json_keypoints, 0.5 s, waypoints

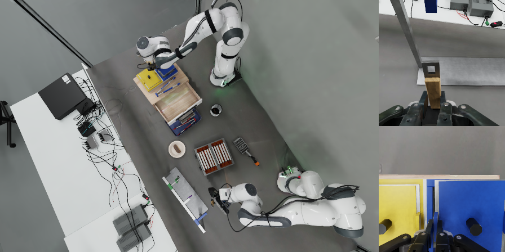R 447 -725 288, -11 -8 -99, -98 -14 12, 7. L 571 289 213, 59 7 -80, 18 -98 4, 18. Camera 563 -58 1479, -8 -15 -99, -86 50 0
{"right": {"points": [460.8, -715.7, 407.3, 460.0, -723.3, 286.8, 434.0, -727.0, 290.1]}, "left": {"points": [499.3, 280.7, 309.2, 573.9, 270.7, 213.9, 567.2, 308.0, 212.2]}}

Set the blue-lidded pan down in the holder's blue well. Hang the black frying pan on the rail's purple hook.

{"right": {"points": [460.3, -716.8, 407.4, 456.4, -724.8, 287.4, 436.7, -727.5, 289.8]}, "left": {"points": [527.1, 204.3, 309.1, 614.0, 206.0, 225.7, 610.9, 225.9, 225.3]}}
